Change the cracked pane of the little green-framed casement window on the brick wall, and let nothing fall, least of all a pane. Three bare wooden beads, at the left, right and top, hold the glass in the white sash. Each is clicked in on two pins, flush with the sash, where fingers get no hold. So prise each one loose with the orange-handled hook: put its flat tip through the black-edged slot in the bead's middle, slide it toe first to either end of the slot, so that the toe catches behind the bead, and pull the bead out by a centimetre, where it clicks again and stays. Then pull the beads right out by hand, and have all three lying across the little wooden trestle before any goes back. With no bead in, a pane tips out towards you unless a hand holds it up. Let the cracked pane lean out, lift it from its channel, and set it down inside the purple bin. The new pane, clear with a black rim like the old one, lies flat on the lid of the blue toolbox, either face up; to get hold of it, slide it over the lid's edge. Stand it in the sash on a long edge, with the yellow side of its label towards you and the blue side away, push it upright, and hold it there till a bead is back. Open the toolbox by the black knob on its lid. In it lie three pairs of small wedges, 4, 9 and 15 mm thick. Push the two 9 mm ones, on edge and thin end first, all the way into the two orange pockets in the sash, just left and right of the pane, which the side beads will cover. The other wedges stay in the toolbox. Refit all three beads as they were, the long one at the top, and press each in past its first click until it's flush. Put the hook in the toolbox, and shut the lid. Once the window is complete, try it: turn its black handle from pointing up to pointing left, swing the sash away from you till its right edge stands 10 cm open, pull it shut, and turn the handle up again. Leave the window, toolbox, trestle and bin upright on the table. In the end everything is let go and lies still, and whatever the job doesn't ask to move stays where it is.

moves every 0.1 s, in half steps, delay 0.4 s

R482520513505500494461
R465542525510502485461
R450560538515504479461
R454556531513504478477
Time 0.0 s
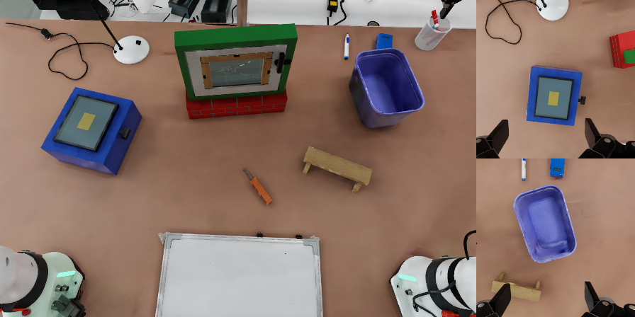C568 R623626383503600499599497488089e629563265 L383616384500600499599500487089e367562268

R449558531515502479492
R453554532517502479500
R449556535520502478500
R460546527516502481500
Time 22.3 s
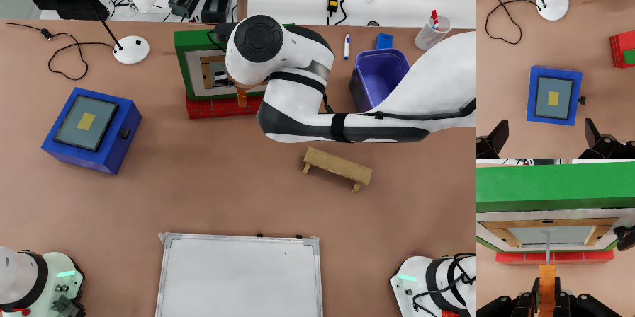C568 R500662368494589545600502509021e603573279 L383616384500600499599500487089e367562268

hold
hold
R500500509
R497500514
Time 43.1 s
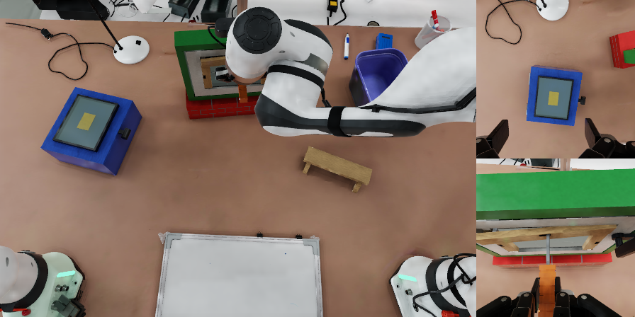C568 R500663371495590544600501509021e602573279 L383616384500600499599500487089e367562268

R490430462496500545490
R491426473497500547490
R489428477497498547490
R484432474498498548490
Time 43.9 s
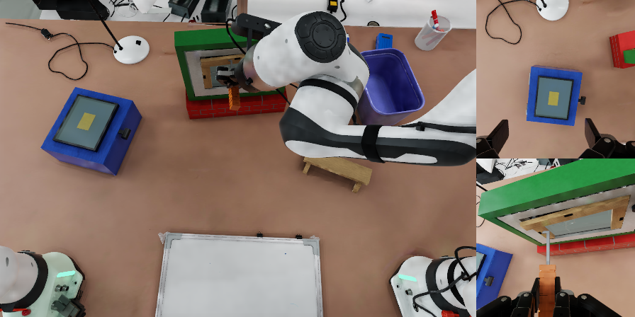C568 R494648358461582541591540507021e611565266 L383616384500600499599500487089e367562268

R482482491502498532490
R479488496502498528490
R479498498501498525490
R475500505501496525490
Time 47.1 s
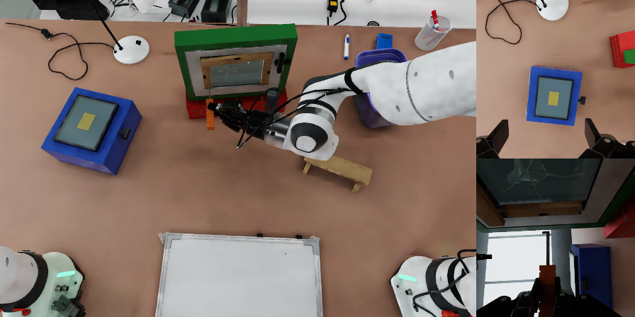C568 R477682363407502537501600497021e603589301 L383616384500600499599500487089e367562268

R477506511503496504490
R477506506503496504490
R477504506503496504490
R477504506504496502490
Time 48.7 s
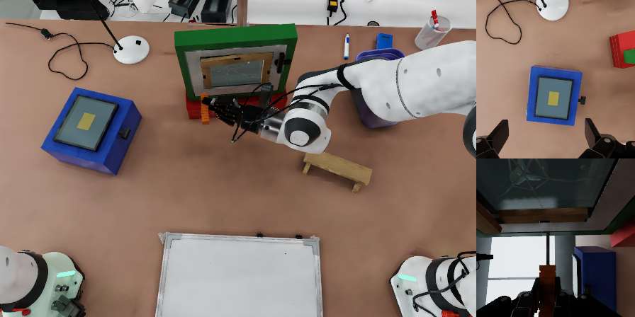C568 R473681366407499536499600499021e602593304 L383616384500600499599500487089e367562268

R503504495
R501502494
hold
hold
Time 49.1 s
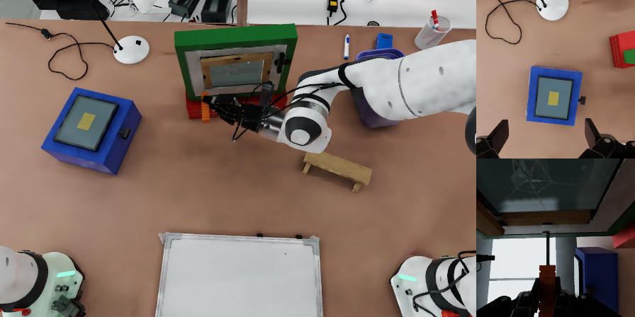C568 R474681367407499536499600499021e602593304 L383616384500600499599500487089e367562268

hold
hold
hold
hold
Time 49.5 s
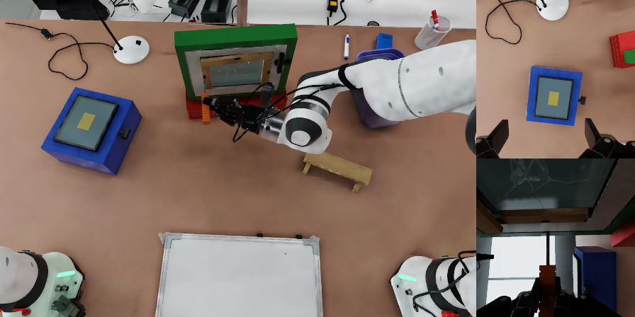C568 R474682366407499536499600500021e602593304 L383616384500600499599500487089e367562268

R501496507
R503496513
R502496519
R500498522
R497498519
R496500513
R496502509
R495502506
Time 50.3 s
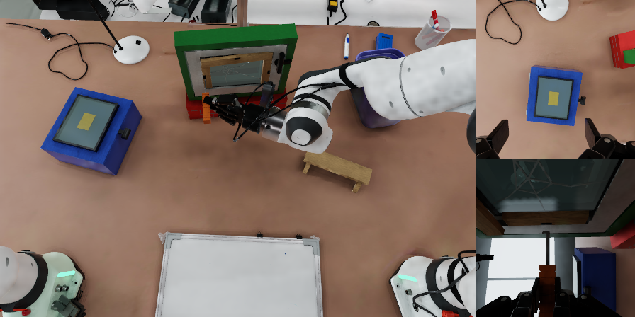C568 R475681368407500536500600500021e603593304 L383616384500600499599500487089e367562268

R495502506
R495502506
R495502506
R495504506
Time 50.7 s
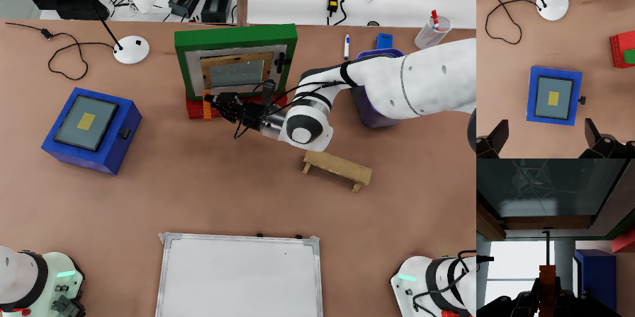C568 R475681368407500536500600501021e603592304 L383616384500600499599500487089e367562268

R496504504
R495506502
R496506500
R494506499
R494506499
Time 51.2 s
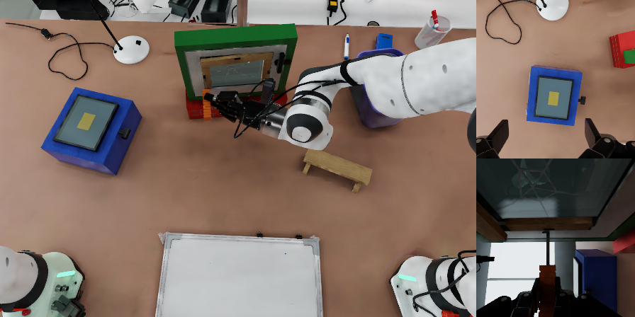C568 R475680369407500536500600500021e603593305 L383616384500600499599500487089e367562268

R496504500
hold
hold
hold
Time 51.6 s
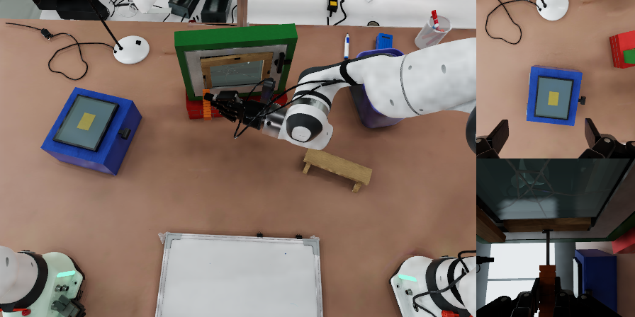C568 R475681369407500536500600500021e603593305 L383616384500600499599500487089e367562268

hold
hold
hold
hold
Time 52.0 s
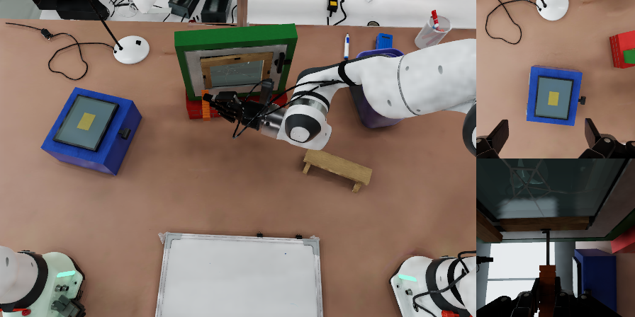C568 R474681369407500536500600500021e602594305 L383616384500600499599500487089e367562268

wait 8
R502498501
R500498504
R501498507
R500498509
R500498509
R501500507
R500500504
R500502504
R500500504
hold
hold
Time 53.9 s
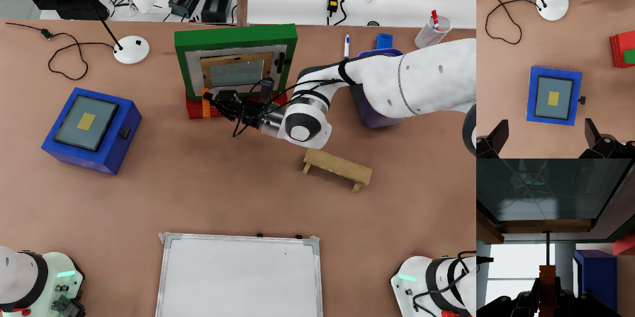C568 R474681370407500536500600500021e602594305 L383616384500600499599500487089e367562268

hold
hold
R498502508
R496502512
R496502516
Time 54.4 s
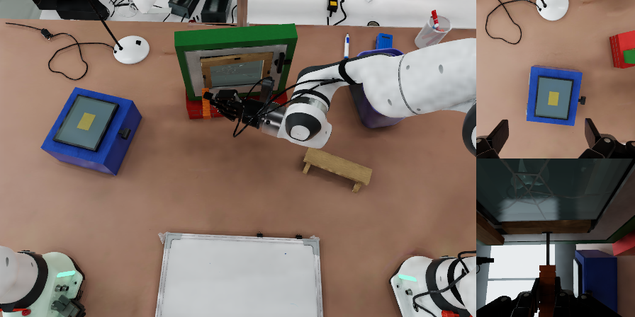C568 R474681371407500536500600500021e602594305 L383616384500600499599500487089e367562268

R496502521
R496504521
R496504518
R496504512
R497506505
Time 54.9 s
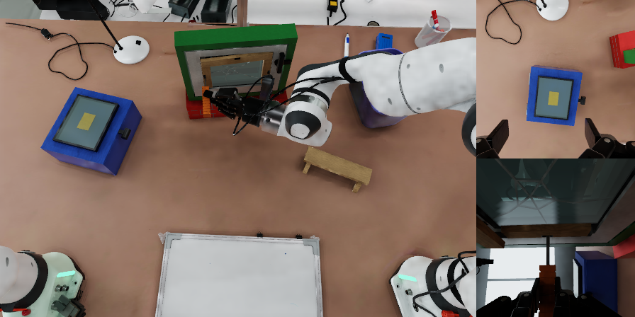C568 R474681372407500536500600500021e602594305 L383616384500600499599500487089e367562268

R497506501
R498506499
R498506499
R498506499
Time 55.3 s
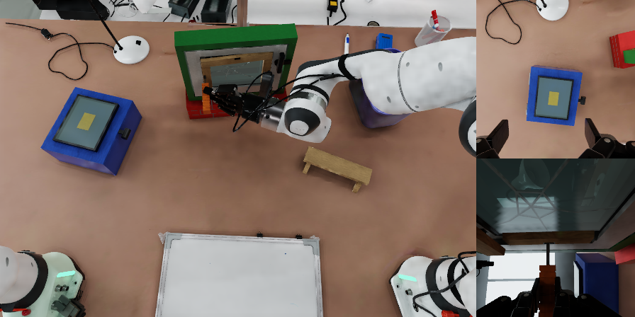C568 R474680374407500536500600500021e602595306 L383616384500600499599500487089e367562268

R498504499
hold
hold
hold
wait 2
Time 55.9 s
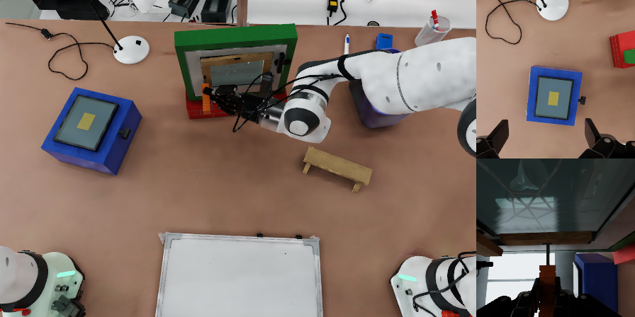C568 R474681374407500536500600499021e602595306 L383616384500600499599500487089e367562268

R498492499
R498486499
R499486497
R499486497
R501488498
R501490498
R501490498
R503490499
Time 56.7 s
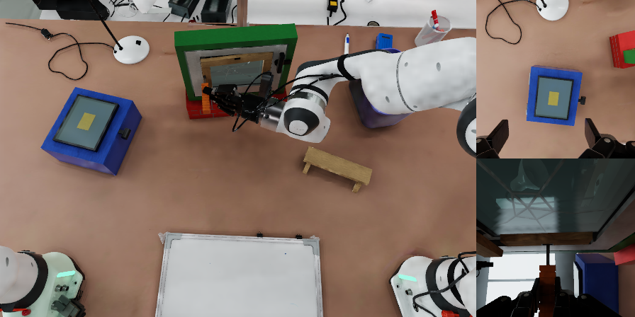C568 R474681375407499536499600500021e602595306 L383616384500600499599500487089e367562268

R503492499
R504492497
R504494497
R504496497
R504498497
R504498497
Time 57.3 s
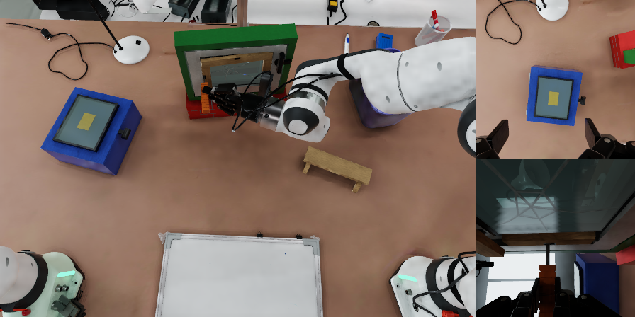C568 R474680375407500536500600500021e602595306 L383616384500600499599500487089e367562268

R504500497
R504502497
R504502497
R503502499
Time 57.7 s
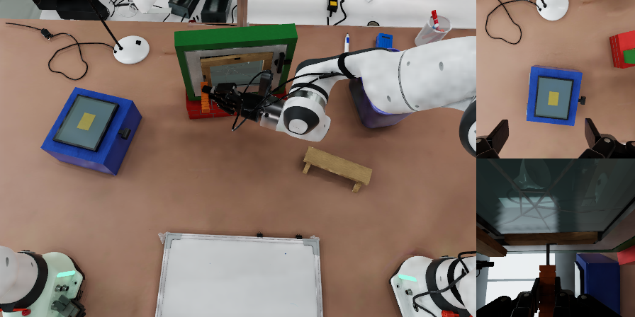C568 R473679375407500536500600500021e602595306 L383616384500600499599500487089e367562268

hold
hold
hold
hold
hold
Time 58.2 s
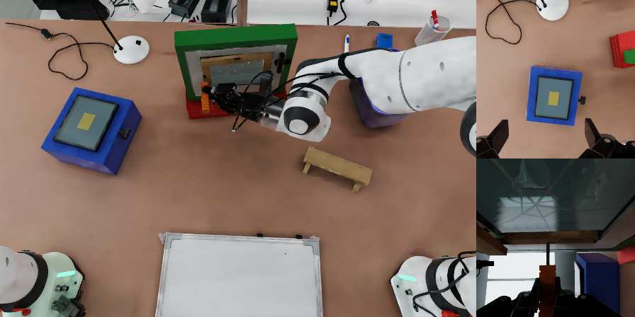C568 R474679374407500536500600500021e602594306 L383616384500600499599500487089e367562268

hold
R502500496
R503500490
R502500487
R503500490
R501500494
R500498496
R500500496
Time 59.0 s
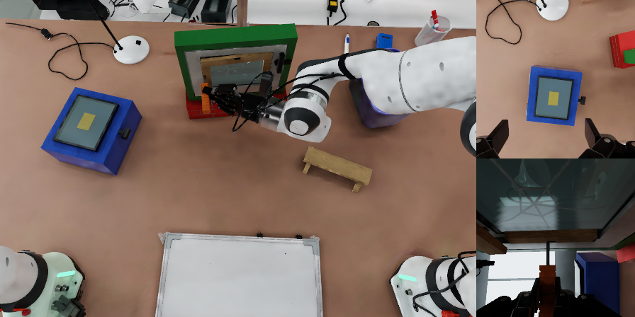C568 R474680373406500535499600499021e602594306 L383616384500600499599500487089e367562268

R500500496
R500500496
R500500491
R499500488
R499500488
R499500488
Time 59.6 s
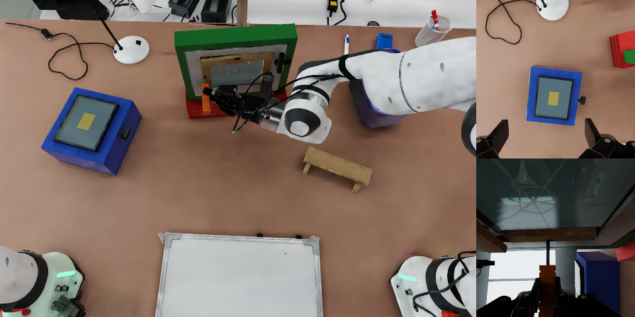C568 R474680373407500536499600499021e602594305 L383616384500600499599500487089e367562268

R499500488
R499500488
R500500487
R500500482
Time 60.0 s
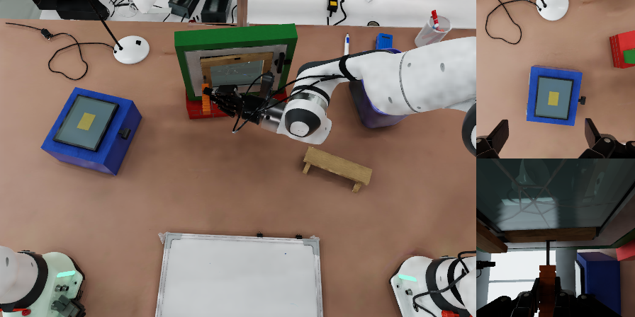C568 R474679373407499536499600498021e602594305 L383616384500600499599500487089e367562268

R500500482
R499502484
R500502487
R498500490
R498498495
R498498495
R498498495
R498498495
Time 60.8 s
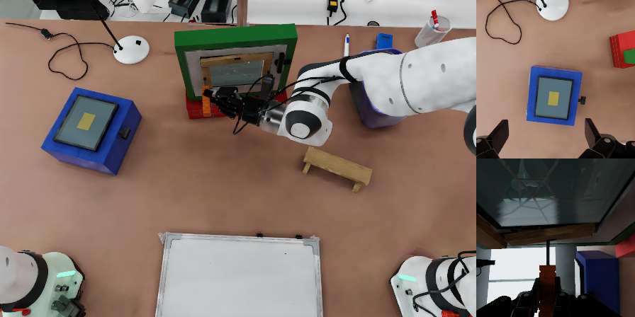C568 R475680372407500536499600498021e602593305 L383616384500600499599500487089e367562268

R498498495
R498498495
R498498495
R498498495
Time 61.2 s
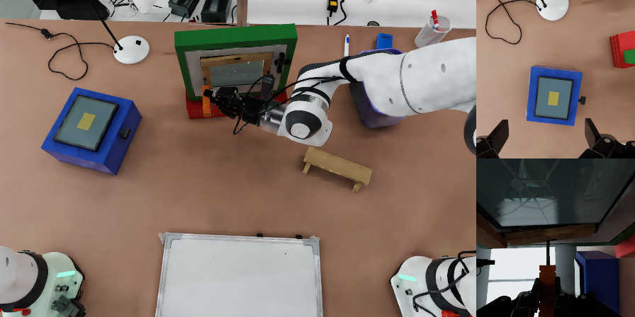C568 R475680372407500536499600499021e602593305 L383616384500600499599500487089e367562268

R497500492
R498502490
R498502490
R498502490
R497502492
R498502495
R498502495
R498502495
R498502495
R498502495
R498502495
R498502495
R498502495
R498502495
R498502490
R498502486
R498502486
R498502486
R497502492
R497502501
R498500508
